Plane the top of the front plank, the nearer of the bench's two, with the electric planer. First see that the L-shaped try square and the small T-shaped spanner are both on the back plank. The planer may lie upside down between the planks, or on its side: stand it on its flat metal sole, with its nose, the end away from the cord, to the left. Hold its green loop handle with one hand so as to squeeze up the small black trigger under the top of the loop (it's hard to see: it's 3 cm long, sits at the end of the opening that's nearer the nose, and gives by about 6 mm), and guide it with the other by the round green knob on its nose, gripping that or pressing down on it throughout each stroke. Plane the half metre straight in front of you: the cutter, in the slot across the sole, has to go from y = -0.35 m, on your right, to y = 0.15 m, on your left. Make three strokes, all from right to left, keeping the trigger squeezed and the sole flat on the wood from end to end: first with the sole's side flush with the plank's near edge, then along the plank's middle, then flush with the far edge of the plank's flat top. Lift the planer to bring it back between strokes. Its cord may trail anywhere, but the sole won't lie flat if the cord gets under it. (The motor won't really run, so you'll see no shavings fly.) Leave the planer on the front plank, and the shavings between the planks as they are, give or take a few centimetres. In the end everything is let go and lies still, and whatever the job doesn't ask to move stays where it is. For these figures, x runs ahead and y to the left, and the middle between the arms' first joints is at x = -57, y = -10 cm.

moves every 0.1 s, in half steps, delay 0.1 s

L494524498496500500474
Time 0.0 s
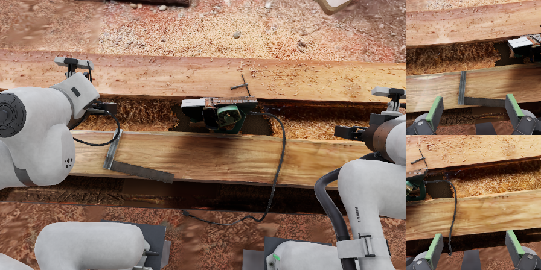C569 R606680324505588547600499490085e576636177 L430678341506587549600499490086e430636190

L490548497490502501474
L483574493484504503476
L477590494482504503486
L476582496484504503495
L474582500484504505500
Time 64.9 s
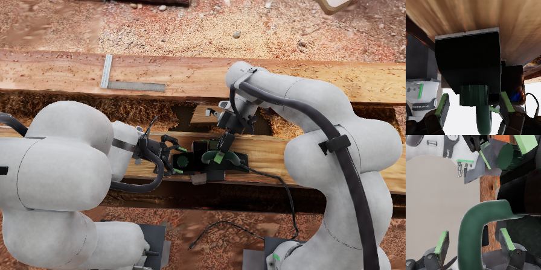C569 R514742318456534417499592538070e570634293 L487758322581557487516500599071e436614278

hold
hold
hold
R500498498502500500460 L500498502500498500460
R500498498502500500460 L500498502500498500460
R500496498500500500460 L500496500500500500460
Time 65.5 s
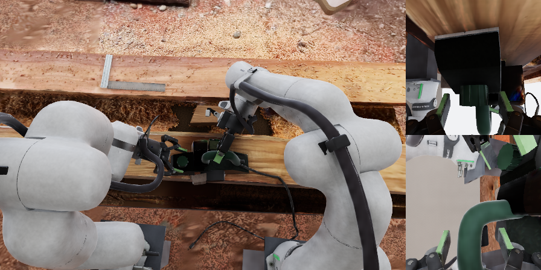C569 R514742318456534417499592538062e570634294 L487758322581557487516500599064e436614278

R500494498500500500460 L500494500500500502460
R500492498502500500460 L500492500500500502460
R500490498502500500460 L498488500500500500460
R500492498502500500468 L498486500500500500460
R500490498502500500468 L498484500500500500460
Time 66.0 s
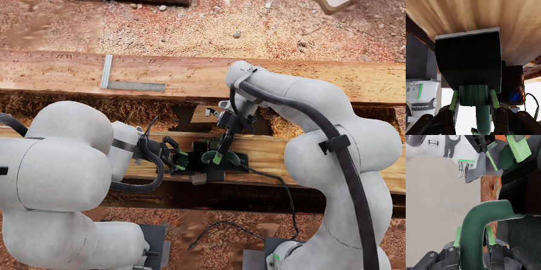C569 R514741318456534417499593538031e570634294 L487758322581557487516500599042e436614277

R504460498502500500468 L502472500
R510430497 L508460499
R512408497 L510450499
R530380496 L530434498
R546352492 L546420494
R541356491 L544428492
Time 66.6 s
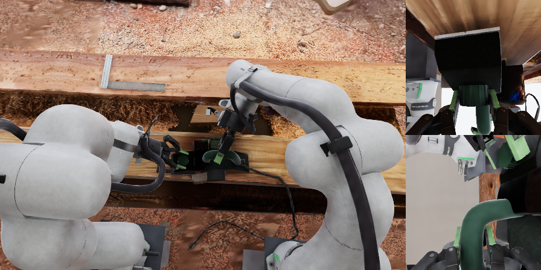C569 R515739318458536417499592540031e571633292 L489755323580558488516499599042e437613274

R559364485496506502490 L561436487
R575376480496508502490 L577448482498502496490
R572388476496508504490 L575460480496504496490
R582398477496508504490 L585472479
R587408479498510506490 L589478483
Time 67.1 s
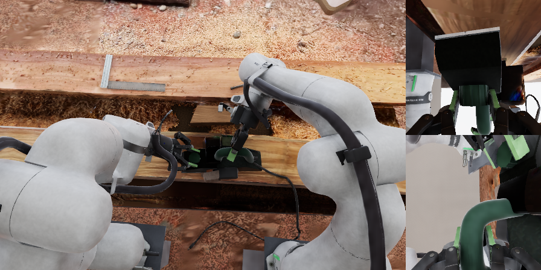C569 R527732317458536417501592539031e575628288 L500748322581558488516499599042e439611265

R595412480498510506490 L597484486500506500490
R571414484498508506490 L573484490
R575414486498508506490 L578486492500506498490
R579416486500508506490 L584490493498506496490
R593418485500508506490 L598492492498506496490
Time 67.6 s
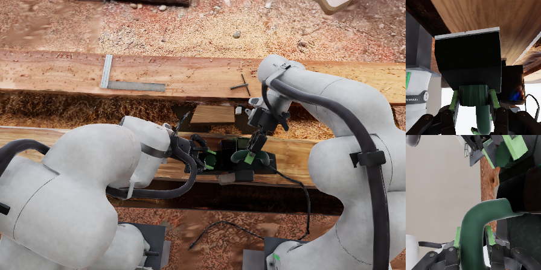C569 R542731315457536417501592539031e580626285 L515746320580559487516499599042e443611264

R575418486500508506490 L580494494498508496490
R579418486500508506490 L584494493498508496490
R583418485500508506490 L588494495498508496490
R595418484500508506490 L600496494498506496490
R575418486500508506490 L580496494498506496490
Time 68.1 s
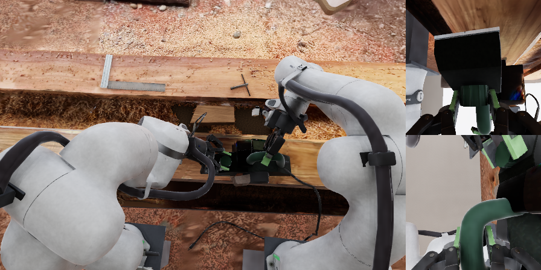C569 R554731314456535418502592538031e584625284 L528746319580559486518499598042e446612267

R579418486500508506490 L584496493498506496490
R583418485500508506490 L588496493498506498490
R593418485502508506490 L598496492498506498490
R575418486500506506490 L580496494498506498490
R579418486500506504490 L584500493498506496490
